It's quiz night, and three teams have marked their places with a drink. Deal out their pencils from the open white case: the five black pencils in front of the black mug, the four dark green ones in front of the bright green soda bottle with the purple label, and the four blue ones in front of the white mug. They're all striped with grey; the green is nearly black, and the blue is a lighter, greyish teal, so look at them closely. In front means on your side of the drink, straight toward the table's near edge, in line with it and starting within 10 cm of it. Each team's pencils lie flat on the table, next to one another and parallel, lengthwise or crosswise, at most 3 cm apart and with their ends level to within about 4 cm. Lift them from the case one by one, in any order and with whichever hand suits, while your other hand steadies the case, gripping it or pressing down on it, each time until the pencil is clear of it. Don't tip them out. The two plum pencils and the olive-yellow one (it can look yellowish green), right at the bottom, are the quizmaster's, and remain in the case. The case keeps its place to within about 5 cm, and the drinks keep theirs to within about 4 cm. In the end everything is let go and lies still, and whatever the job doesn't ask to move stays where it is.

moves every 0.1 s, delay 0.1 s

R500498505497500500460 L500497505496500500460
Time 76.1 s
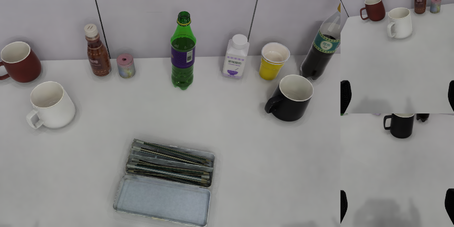C558 R575632278496552585599492509100 L422630281498549587599509497100

R500497511493500500460 L500494511491500500460
R499495521488500499460 L499490520485500500460
R499491529485500499460 L499487527482500499460
R496492536484497498460 L501489534480502500461
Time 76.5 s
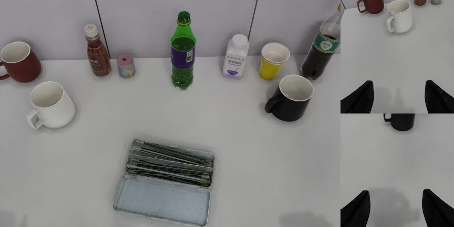C558 R575632282496562579599493510044 L422628285498559580599509495043

R492495540483494498477 L503492538479504501479
R485499539485488498492 L509497536482510503494
R480501537487485498500 L515500532485515504500
R477503533490481497500 L519503527488518506500
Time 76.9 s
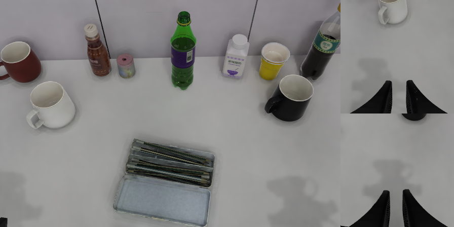C558 R572632293491577564598494520012 L423626296502576565599509487013

R473504530492478498500 L521504525489521507500
R470505528494476499500 L525505522490522507500
R469505528495476500500 L525506521491522507500
R469506528496475501500 L528507519491523506500
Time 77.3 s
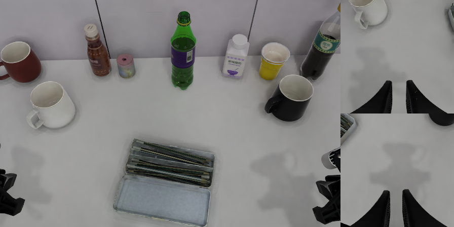C558 R564634302480584551590495543011 L430628305508584554592514463013

R468507528497475502500 L528508518492523506500
R467509529498475503500 L530510516492523506500
R467510529499476504500 L532511514492523505500
R467512530500476505500 L533512513493523505500
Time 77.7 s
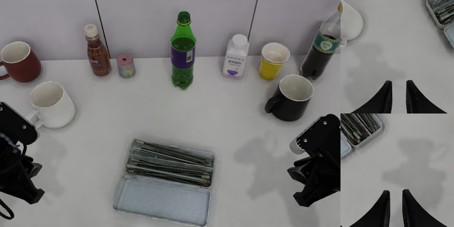C558 R554639311466586538574500567011 L438632311514590542578517440013

R467514530500476505500 L534513511493523505500
R468514530502477506500 L535515510493524505500
R468516529503479506500 L536514509493524505500
R469518528504480506500 L536516506493524504500
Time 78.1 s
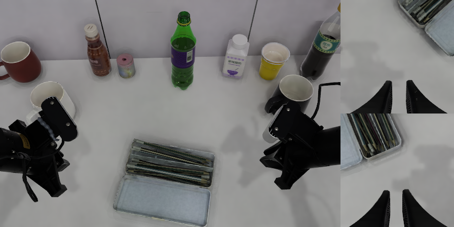C558 R545644319455585527557504582011 L447637314516593532561516422013

R470519528504481507500 L537517504493523504500
R471521528505482507500 L537519502493523504500
R472523527505483507500 L538519500493523504500
R473525526505485507500 L538521498493524504500
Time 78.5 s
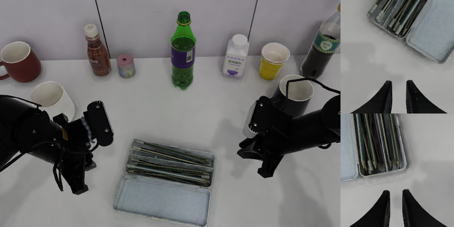C558 R534653328443580517535505594011 L460644317517597519534512407013

R474527525505486507500 L538522496493524504500
R478525519505490505500 L537522494494523504500
R483521513504494503500 L533520492494521504500
R488515508502497502500 L526515493495516502500
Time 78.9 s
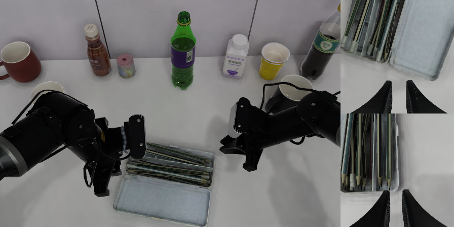C558 R527662335437576512521502598011 L471651316516598508508507401013

R492508505 L521513494496513502500
R495503503 L518511494497511501500
R497500503 L517509494497510501500
R498500502 L515507495497508501500
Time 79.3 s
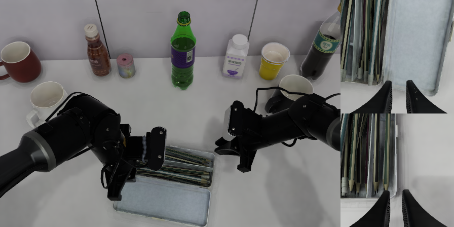C558 R525665336436576512520501598011 L478656315513599502492503400013

R498500502 L512505496497506500500
R498500502 L510505496497505500500
R498499502 L509505495497505500500
R498499502 L510505495497505501500
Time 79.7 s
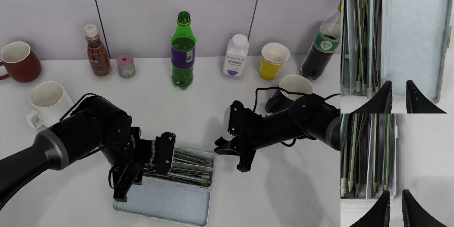C558 R525666336436576512520501598011 L481658314513599500486502401013

L510505495497505501500
L509503495498504500500
L506502496498503500500
L504500496
